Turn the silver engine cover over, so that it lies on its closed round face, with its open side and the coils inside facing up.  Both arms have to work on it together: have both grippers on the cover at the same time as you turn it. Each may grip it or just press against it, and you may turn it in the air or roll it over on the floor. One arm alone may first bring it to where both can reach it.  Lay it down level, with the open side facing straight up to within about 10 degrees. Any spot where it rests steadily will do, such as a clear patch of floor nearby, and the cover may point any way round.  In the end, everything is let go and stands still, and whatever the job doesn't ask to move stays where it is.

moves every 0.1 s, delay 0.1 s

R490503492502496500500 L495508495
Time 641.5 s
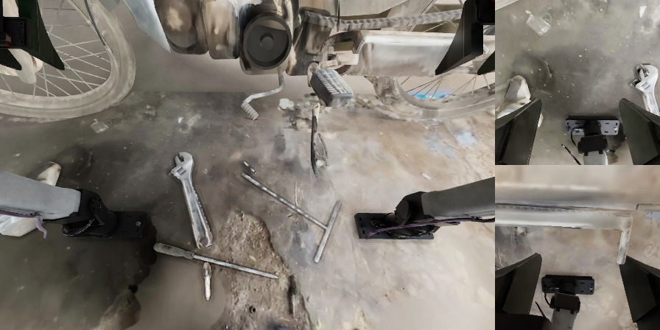C564 R614567340498590544600502500087 L393566340499589546600501500087

R479506484505493499500 L491516489
R470507476508489499500 L485522484501502500500
R464501474513486499500 L482519483504505500500
R465500476515486499500 L481516486506507500500
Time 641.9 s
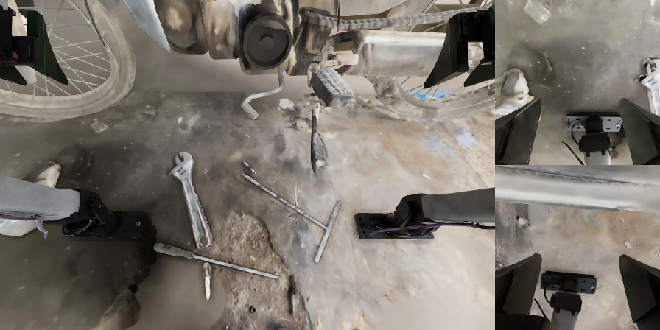C564 R606571333494589546599502510087 L389574335498591541600500503087

R465503479515486500483 L480518488506510500500
R466506481515486501483 L478521488506511500500
R471504486514488501489 L481519490506511500500
R472503487514489502481 L480518491506513501500
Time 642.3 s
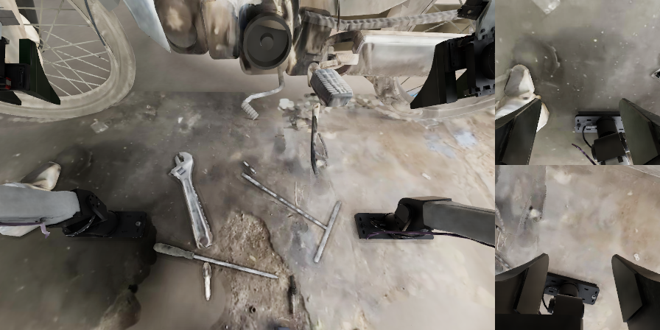C564 R593575322482582555595500531067 L380584328501591541600499499087

R472502488514488503482 L479518492507514501500
R475503489512490504489 L480517492506513501500
R476501489513490505482 L479519492506513501500
R474501490513489506482 L479519493506514501500
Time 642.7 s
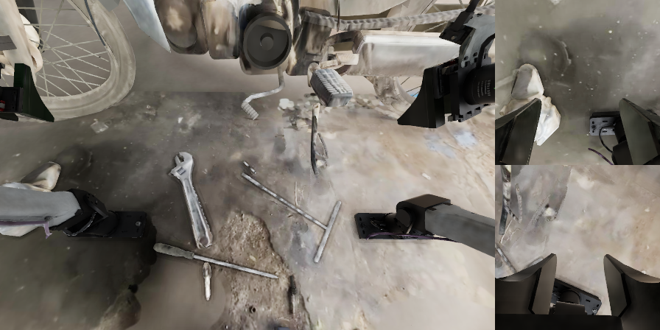C564 R586578317473576559590499544046 L373590324504591542600499493087

R476501491512490506489 L480519494505513500500
R475499491511489507482 L479521494505514500500
R473497492512489508482 L477526495504514499500
R474498493510490508489 L479526495504513499500
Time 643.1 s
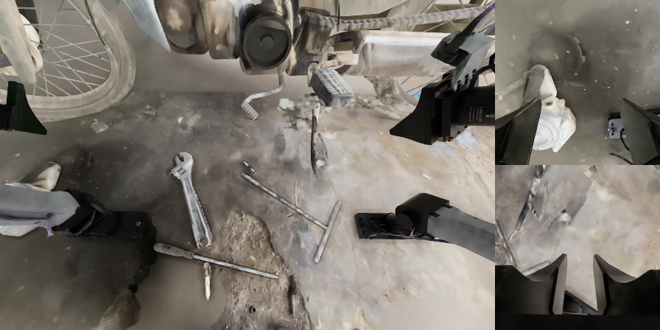C564 R576581310457568559580498560018 L363599319507590543599500485087

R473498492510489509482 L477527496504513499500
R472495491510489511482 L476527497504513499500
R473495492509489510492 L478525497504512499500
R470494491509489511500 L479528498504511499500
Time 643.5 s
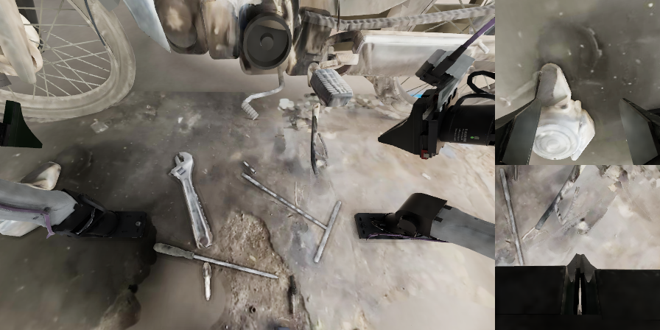C564 R569583305445563555570499571000 L355606316510590542598500478087

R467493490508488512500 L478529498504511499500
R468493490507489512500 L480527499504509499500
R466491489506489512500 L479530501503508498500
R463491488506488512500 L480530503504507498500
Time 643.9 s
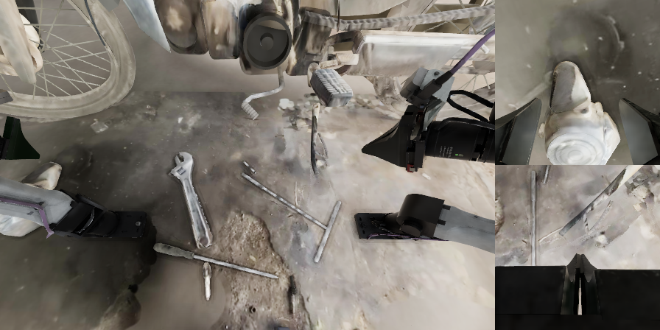C564 R559585299431557546555500583000 L346616315512590542596501472087

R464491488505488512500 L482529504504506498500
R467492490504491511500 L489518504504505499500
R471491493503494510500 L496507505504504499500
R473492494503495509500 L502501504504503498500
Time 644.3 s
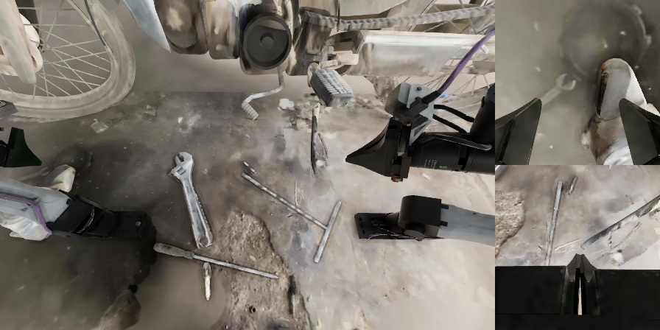C564 R551586295423552537544501590000 L341622315512590542595502469087

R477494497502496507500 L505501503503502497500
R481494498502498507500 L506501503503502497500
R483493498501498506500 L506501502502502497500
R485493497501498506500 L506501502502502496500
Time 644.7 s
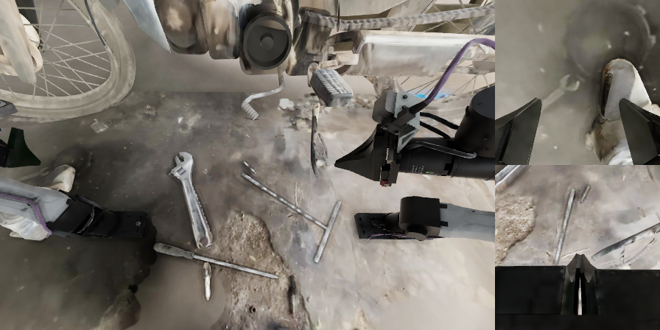C564 R546587293420550533539501592000 L340622315512590543595503468087

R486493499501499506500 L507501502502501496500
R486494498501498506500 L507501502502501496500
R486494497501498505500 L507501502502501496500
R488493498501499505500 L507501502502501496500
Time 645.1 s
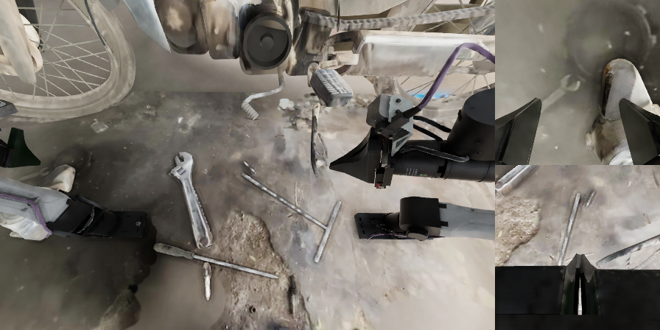C564 R544587292419549531536501593000 L340622315512590543595503468087

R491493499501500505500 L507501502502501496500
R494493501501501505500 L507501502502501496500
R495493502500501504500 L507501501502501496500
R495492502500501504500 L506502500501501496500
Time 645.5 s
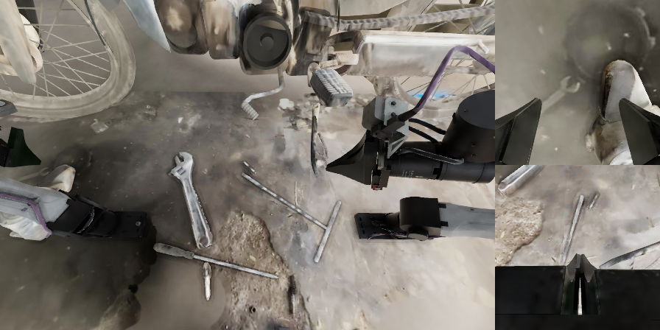C564 R542587291418549530535501594000 L341622316513589545594503467087

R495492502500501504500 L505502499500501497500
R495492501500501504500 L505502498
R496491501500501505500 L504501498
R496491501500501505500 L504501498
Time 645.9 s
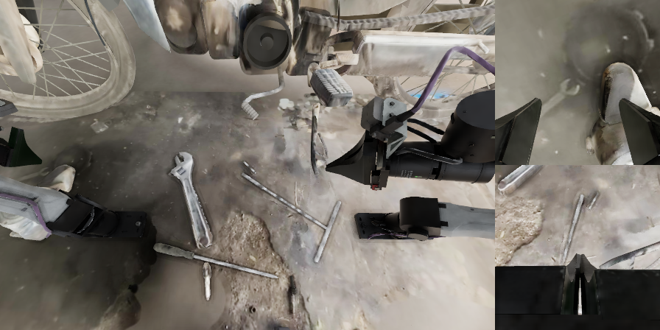C564 R542588291418549530535501594000 L341622316513588545594503467087

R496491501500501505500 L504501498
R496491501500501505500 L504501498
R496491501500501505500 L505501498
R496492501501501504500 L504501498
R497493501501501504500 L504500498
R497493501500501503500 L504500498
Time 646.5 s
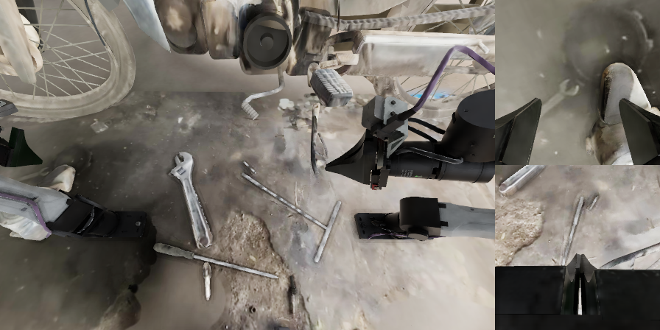C564 R542587291418548530535501594000 L341622316514588545594502467087

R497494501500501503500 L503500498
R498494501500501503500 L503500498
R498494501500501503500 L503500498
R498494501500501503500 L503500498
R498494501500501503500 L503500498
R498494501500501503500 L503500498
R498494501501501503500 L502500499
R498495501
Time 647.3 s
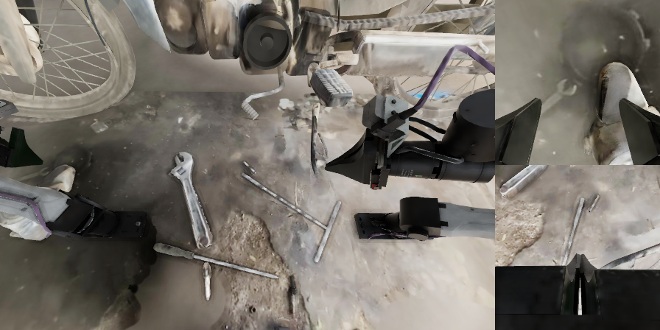C564 R542586291417547530535502593000 L342622316515588544594501467087

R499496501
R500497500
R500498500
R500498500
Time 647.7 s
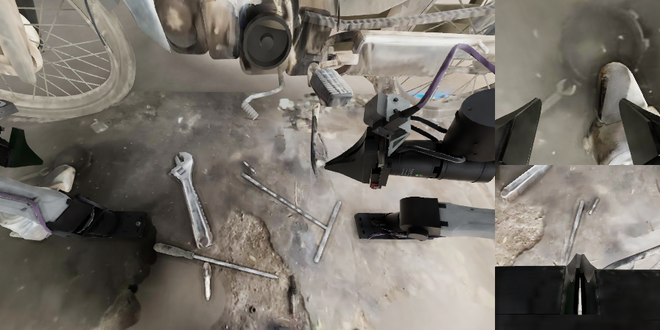C564 R541586291417546531536502593000 L342622316515588544594500467087

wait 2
L507500498
L514500495499498500500
L526504491498497501500
L532502490498495503500
L526507493498493506500
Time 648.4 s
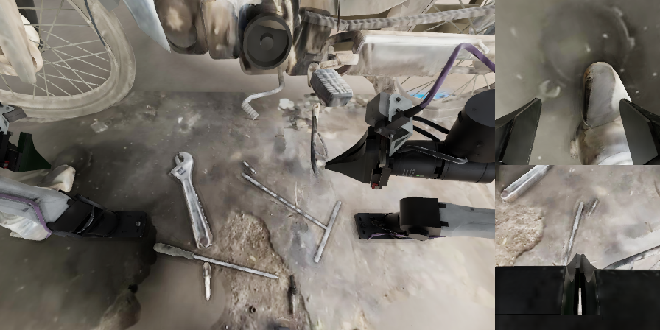C564 R541585291417545532536502593000 L352626312519589542595495468087

L516515497497492508500
L503514499497493508500
L493517501498494508500
L485515504500495509500
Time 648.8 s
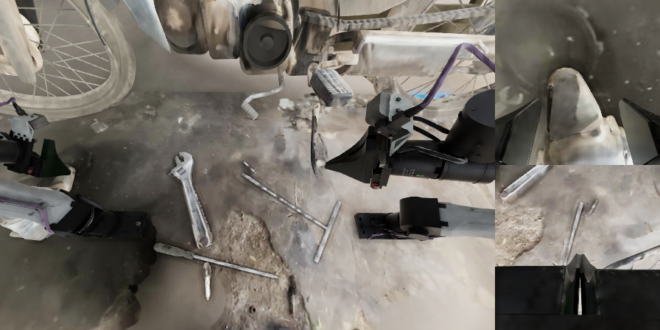C564 R541585291417545532536502593000 L358632310517590541596494472087

L487517504501497508500
L488517504500497507500
L489516503500498506500
L489514503499498506500
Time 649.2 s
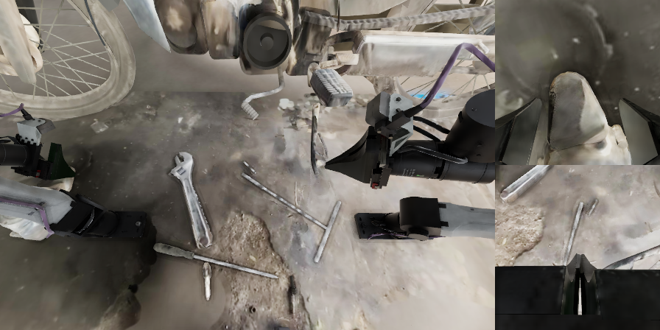C564 R541585291417545532536502593000 L357636311515590542596496472087

L490512503499498505500
L490509502499498505500
L492509502499498505500
L493510501499498505500
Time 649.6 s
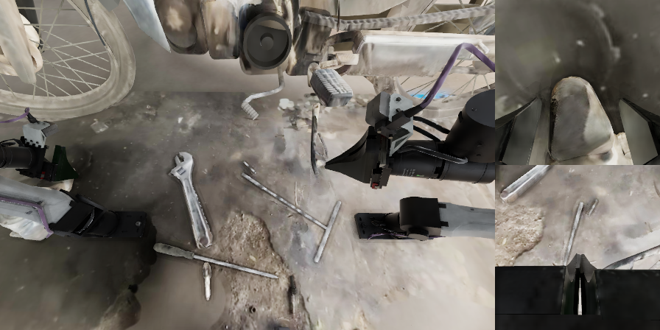C564 R541585291417545532536502593000 L357639311514590542596497472087

L493509501499498504500
L492507501498498504500
L492505502499498504500
L492504502499498504500
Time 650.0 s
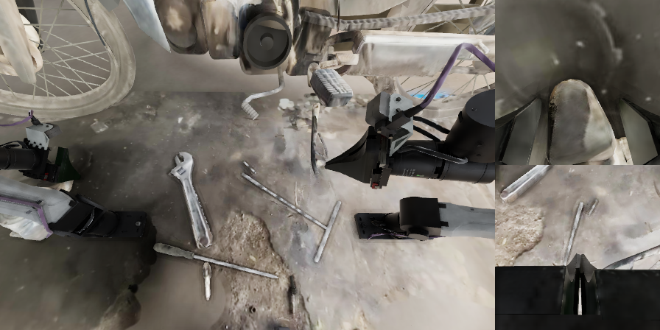C564 R541585291417545532536502593000 L357640311515590542596497472087

L493504501499498504500
L494504501498498504500
L494504501498498504500
L494504501498498504500
L494504501498498504500
L494504501498498504500
L494504501498498504491
L494504501498498504491
L494504501498498503494
L496503500499498502500
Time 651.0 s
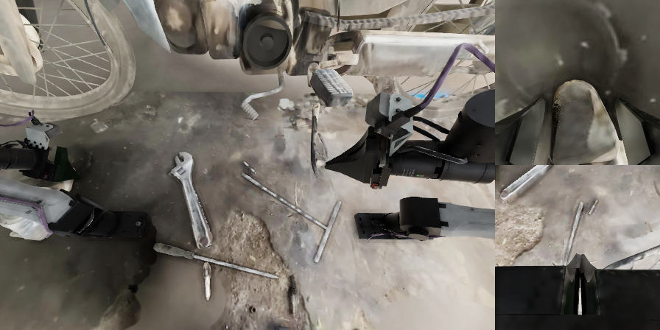C564 R541585291417545532536502593000 L356641311513590542596499473078

L497503499
L497503499
L498503499
L497503499
L498503499
L498503499
L498503499
L498503499499499502492
L497503499499499502492
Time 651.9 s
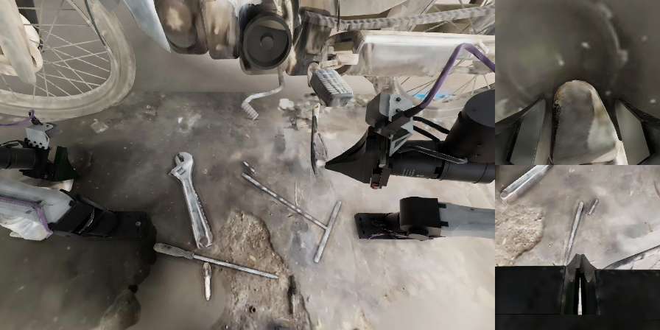C564 R541585291417545532536502593000 L355641312512590542596500474073

L498503498498499501494
L500503499
L500503498
L500503498
L500503498499499500460
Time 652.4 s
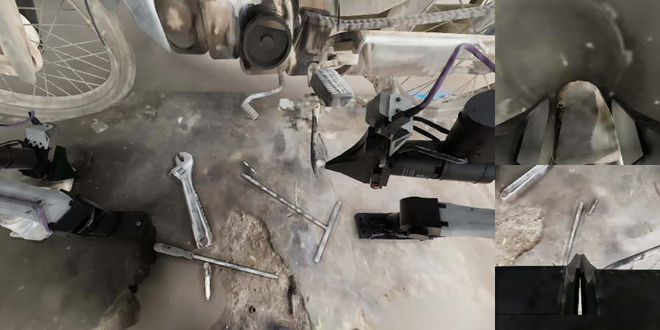C564 R541585291417545532536502593000 L355641312511590542597500474062

L500503498499499500460
L500503498498500501460
L500503498498500500460
L500503498498500500460
